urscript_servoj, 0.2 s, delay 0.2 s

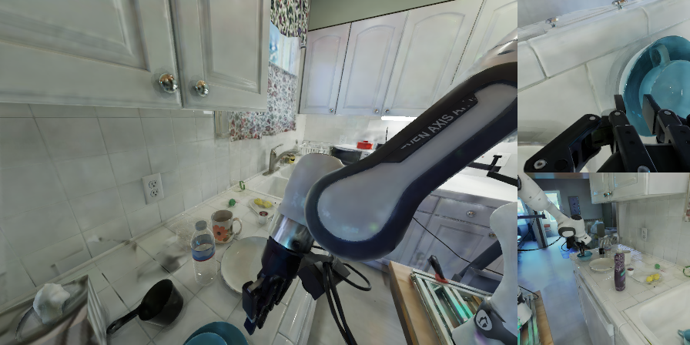R joints 16 5 8 -135 46 154 7, 516 261 89, 18 43 -88, 34 82 47, 24. Camera 433 445 471, 40 -85 -34, -90 -43 3
servoj([0.2791, 0.0901, 0.1379, -2.3617, 0.7975, 2.6937, 0.1298])
rq_move(185)

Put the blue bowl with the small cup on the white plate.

servoj([0.2794, 0.1494, 0.1417, -2.3300, 0.8267, 2.7201, 0.0942])
rq_move(184)
